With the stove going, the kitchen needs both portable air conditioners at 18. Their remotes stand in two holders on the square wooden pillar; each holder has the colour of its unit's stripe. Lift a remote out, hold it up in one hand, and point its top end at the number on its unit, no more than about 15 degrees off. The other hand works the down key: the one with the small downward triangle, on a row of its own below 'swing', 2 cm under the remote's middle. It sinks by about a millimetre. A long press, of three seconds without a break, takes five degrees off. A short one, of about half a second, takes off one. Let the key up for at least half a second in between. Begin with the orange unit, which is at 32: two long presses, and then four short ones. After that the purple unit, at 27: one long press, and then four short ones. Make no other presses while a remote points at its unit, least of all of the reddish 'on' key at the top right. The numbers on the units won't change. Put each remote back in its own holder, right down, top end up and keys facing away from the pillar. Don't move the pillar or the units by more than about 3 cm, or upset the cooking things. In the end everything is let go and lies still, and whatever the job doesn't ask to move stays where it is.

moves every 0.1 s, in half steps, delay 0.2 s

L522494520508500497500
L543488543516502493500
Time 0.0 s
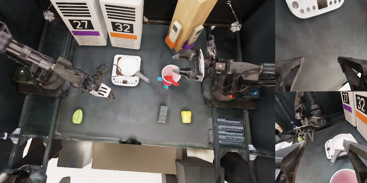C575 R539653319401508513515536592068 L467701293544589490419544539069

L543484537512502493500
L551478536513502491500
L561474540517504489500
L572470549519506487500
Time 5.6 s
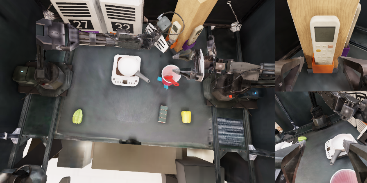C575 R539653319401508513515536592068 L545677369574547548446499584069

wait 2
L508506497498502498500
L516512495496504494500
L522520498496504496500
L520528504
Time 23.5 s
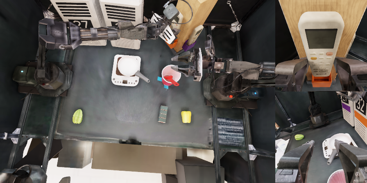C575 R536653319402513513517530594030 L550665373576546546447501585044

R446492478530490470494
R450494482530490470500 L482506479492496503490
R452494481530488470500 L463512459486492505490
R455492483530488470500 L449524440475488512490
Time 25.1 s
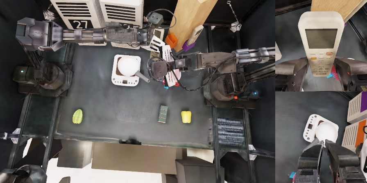C575 R511655313431570519481458589000 L525672348549582530422527556044

R473482488524480472500 L430534451462482527490
R473482488524480472500 L430532453462482527490
R475482492524480474500 L431526459462480529490
R475482492524478474500 L433524461462478529490
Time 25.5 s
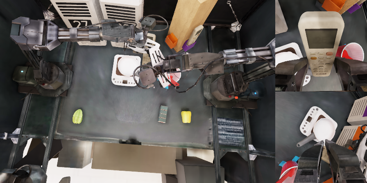C575 R506655312445580523461451578000 L515674339536592514413527541044

R475480494522478472500 L433522467462478531490
R476480496522478472500 L433520467462480531490
R478480498522478472500 L435518467462480533490
R478480496522478472500 L439514468462480531490
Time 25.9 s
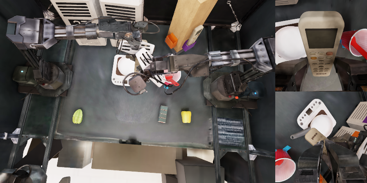C575 R502656313458586528441450564000 L505674331522597496406523526044

R476478496520476472500 L442514470462480533490
R476480498520476470500 L444512470462478533490
R476480502520478472500 L446510474464478535490
R478480504520478472500 L450510478464480533490
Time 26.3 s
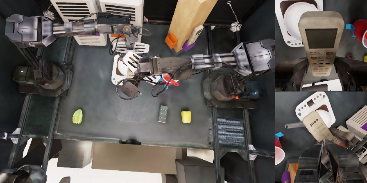C575 R497656314472590535423458548000 L496673325510597477402513512045

R488478499513486485500 L465512487476486526490
R488480499511486485500 L471516492478486524490
R484478499511482485500 L473516490480486524490
R486480499511484485500 L475518494480488524490
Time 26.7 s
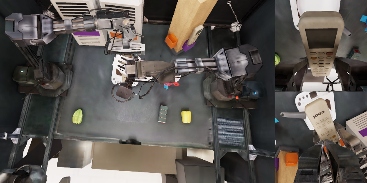C575 R493657316484590541412468534000 L490671321501592462400502501045

R488480499509488491500 L482522497487492519490
R490480499508490495500 L486526499491494515490
R492480497508490497500 L490528501495496512490
R492480497506490498500 L490528501495496512490
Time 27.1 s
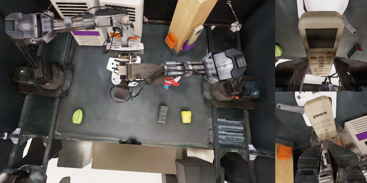C575 R490658317490589545406477524000 L488669320498589455400496497045

R492482499506490496500 L490528503495496512490
R496478494504494500500 L492528503495496512490
R500474494 L494524502497498510490
R503472492 L496516500499498508490
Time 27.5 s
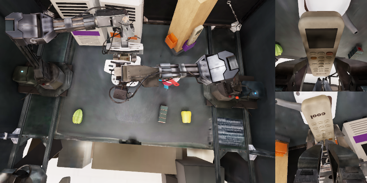C575 R488660318492588547404481519000 L487670319497589454400495496045

R503472492 L498510500
R503474492 L498504500
R503472492
R503474492
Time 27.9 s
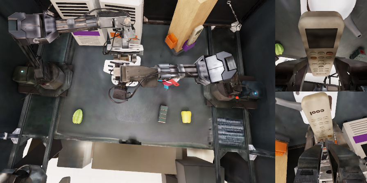C575 R488660319493587548403482518000 L487673320494588453401491495045

R504476494
R504480498
R502488500
R500494500
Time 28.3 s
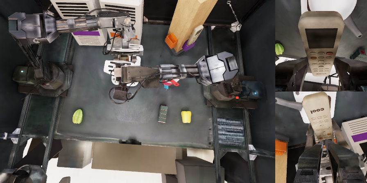C575 R488658318491587548404480518000 L487673320494588453401490495045

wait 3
R500514502500500498500
R500526504498498496500
R500534506498498494500
R503526508498500494500
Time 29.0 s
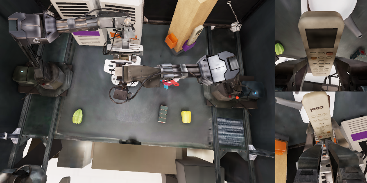C575 R488657318490587548404480517000 L486673320494588453401490495045

R503526510498502494500
R503528512498502494500
R505530514499502492500
R505532516499502492500
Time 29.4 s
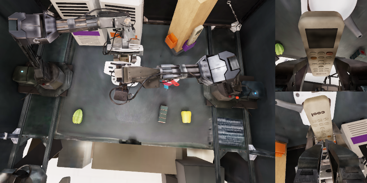C575 R488659317490588547403481516000 L486673320494588453401490495045

R503534516497502492500
R503536516497502492500
R503530516499502492500
R503526514500502494500
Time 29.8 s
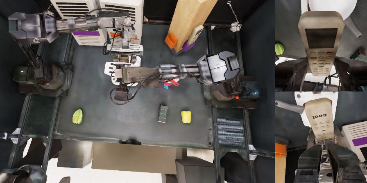C575 R488661317491588546403482516000 L486673320494588453401490495045

R503526512500502494500
R503524512500502494500
R503522512500502494500
R503522512500502494500
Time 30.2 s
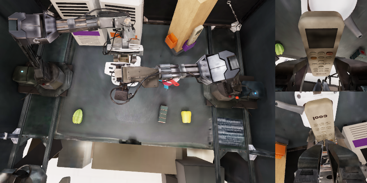C575 R488662318492589546403483516000 L486673320494588453401490495045

R503520512
R503514508
R502508502
hold
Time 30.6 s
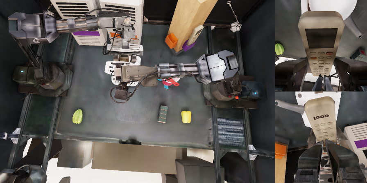C575 R488664319494589546403484517000 L486673320494588453401490495045

hold
hold
R498508498
R496514500
R496516498
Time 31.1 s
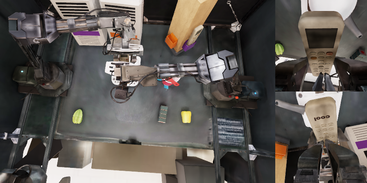C575 R489665319494589546403485517000 L486673320494588453401490495045

R498516500
R498516500
R498514500
R500510498 L502496498
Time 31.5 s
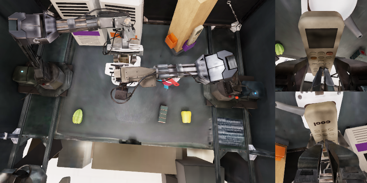C575 R488668319494589546402486516000 L486673320493588453401490495045

R500508498 L502496496
R500506498 L502496498
R500508498 L502494498
R500506498 L502496498
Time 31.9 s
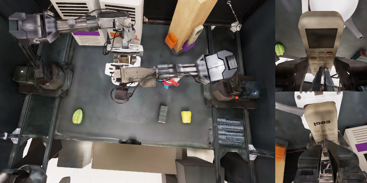C575 R488668320494589546402485516000 L486674320493588453401489495045

R500506498 L502496498
R500506498 L502496498
R500508498 L502496500
R500508498
R500508498
R500508498
R500508498
R500508498
R500508498
R500510498
R500510498
R500510498
R500508498
R500510498
R500510498
R498510498
R498510498
R500510498
R500512498
R500512498
R498512498
R498512498
R500512498
R500512498
R500512498
R498512498
R500510498
R498512498
R500512498
R500506498
R500502498
R502490498
R500480498
R498484498 L496504500
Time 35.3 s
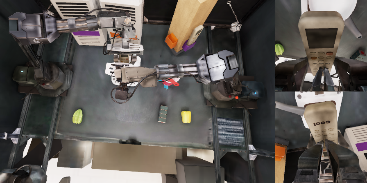C575 R488668320494589546402485516000 L487673320494588453401490495045

R496488498 L494506500
R498490500 L492506503
R498490500 L492506503
R496498498 L494506502
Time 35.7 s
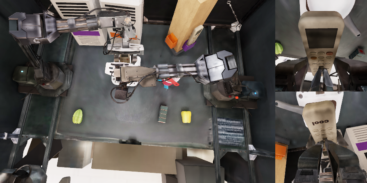C575 R488666319495589546402486516000 L487672320495588452401491495045

R496504498 L494508500
R496510500 L494506500
R498514500 L496504498
R500516500
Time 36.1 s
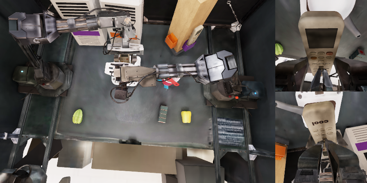C575 R488667319494589546402486516000 L487673320494588453401491495045

R500516500
R502512500
R504510498 L502498498
R502510498 L504496498
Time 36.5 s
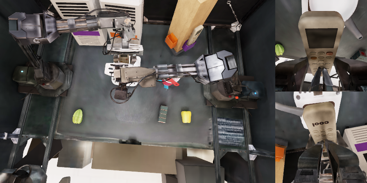C575 R487668320493589546402485516000 L486674320493588454401490495045

R504508498 L504496498
R502508496 L502498498
R504508498 L502498498
R504510498 L502496498
R504510496 L502498498
R502510498
R502510498
R504512498
R504512498
R502510498
R502510500
R504512500
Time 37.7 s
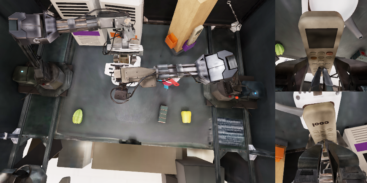C575 R487668319493589546402484515000 L486673320493588453401490495045

R504512498
R502510498
R502510500
R504512500
R504512500
R502512500
R502510500
R502512500
R504512500
R504512500
R502512500
R502510500
R502512500
R504512500
R504512500
R502512500
R502510500
R502512500
R504512500
R504506500
R504500498
R506490500
R504480500
R502482502
R500488502 L496506504
R498492502 L496506504
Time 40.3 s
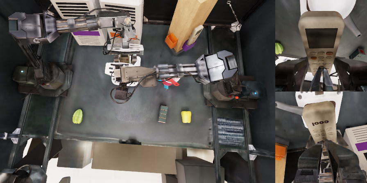C575 R488667319494589546402486516000 L487673319494588452401491495045

R498494502 L496504504
R496512502 L496506502
R494528500 L496504502
R498526502 L496504500
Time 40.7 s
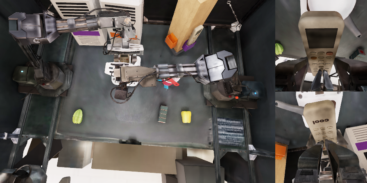C575 R488666319494589545402486516000 L487673320494588453401491495045

R500518500
R502510498
R504510498
R504504500
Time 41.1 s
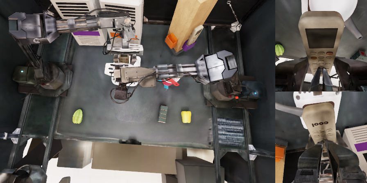C575 R487668319493589546402484516000 L486674320493588454401490495045

R504498498
R506488500
R506478500
R504480500
R502488500 L498502504
R500494500 L498502504
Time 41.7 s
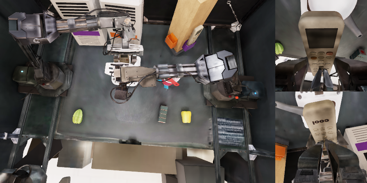C575 R488666319494589546402485516000 L487673319494588452401490495045

R498494500 L498502504
R496512500
R496530500
R498530500
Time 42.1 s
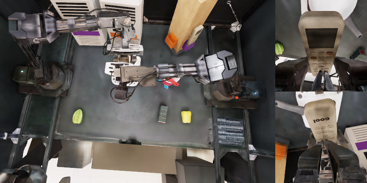C575 R488666319494589545402485516000 L486673320494588453401490495045

R500518500
R502512498 L502496500
R504510498 L504498498
R504506498 L504498498
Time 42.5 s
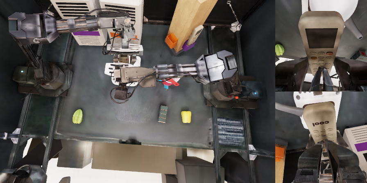C575 R487668320493589546402484516000 L486674320493588454401490495045

R504498496 L502498498
R506488498 L502498498
R506478500
R504482500
R502490500
R500496498
hold
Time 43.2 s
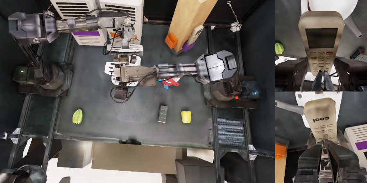C575 R488666319494589546402485516000 L486673319494588452401490495045

R496514500
R496534500
R498532500
R502520500
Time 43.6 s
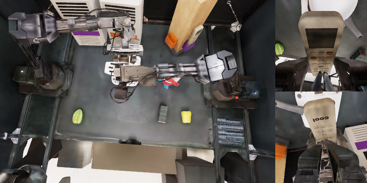C575 R488666319494589546402485516000 L486673320494588453401490495045

R504512498
R504512496 L502498498
R504506496 L502498498
R504500496 L502498498
R506488498 L502498498
R506478498
R504482498
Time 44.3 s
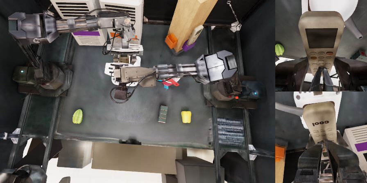C575 R487668320494589546402485516000 L486673320494588453401490495045

R502492498
hold
hold
R498516498
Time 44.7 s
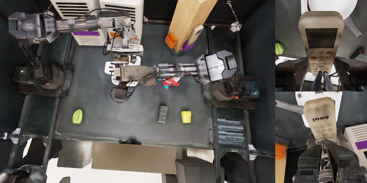C575 R488665319494589546402485517000 L486673320494588453401490495045

R496534498
R498530498
R502520498
R504514498
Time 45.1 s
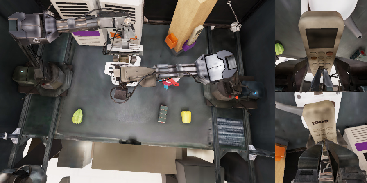C575 R487667320494589546402485516000 L486673320494588453401490495045

R504514496
R506492496
R508474497
R507446485498504504500
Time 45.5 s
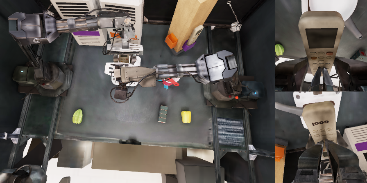C575 R487668320493589546403484516000 L486673320494588454401490495045

R504422476497504510500
R502444478499502508500
R501472482
R499492486
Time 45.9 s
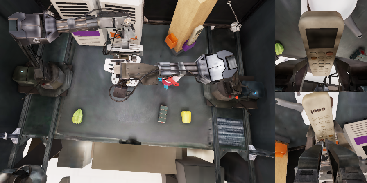C575 R488659319493589545403482519000 L487673320494588453401490495045

R499496490
R499498492
R499498492
R501500492
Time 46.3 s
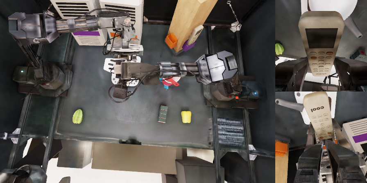C575 R488657318492589545404481519000 L486673320494588453401490495045

R502498494
hold
hold
hold
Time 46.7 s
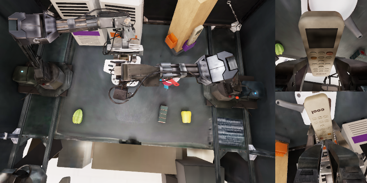C575 R488657317491589545404481518000 L486673320494588453401490495045

hold
R500494498490498505500
R498488494483494511500
R499490492473490518500
R504494494467490520500
R507502491461492521500
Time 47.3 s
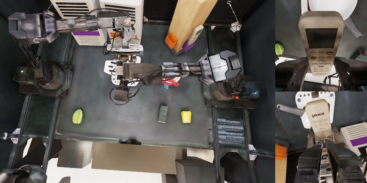C575 R488657314487591539404479516000 L486673320494588453401490495045

R511508485459494519500
R517510481459496519500
R520510478459498521500
R524508478457502521500
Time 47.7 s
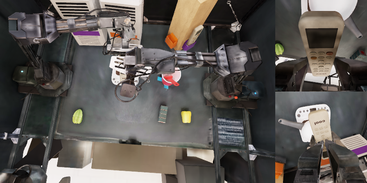C575 R490657311474595517406471517000 L486673320494588453401490495045

R526508478457506521500
R527508480459510521500
R527506482459512521500
R527506486461516521500
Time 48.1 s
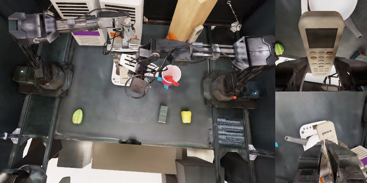C575 R494659306462592494410464525000 L486673320494588453401490495045

R527502492462520523500
R528502496464522523500
R528502504463526521500
R527506512465530519500
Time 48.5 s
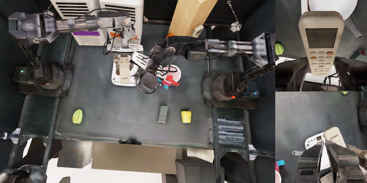C575 R500658302448583479418459540000 L486673320494588453401490495045

R525504516467532518500
R526506524469534518500 L508500503506506494490
R526508528471534518500 L515500507511512487490
R529510536473538516500 L529500514520516478490
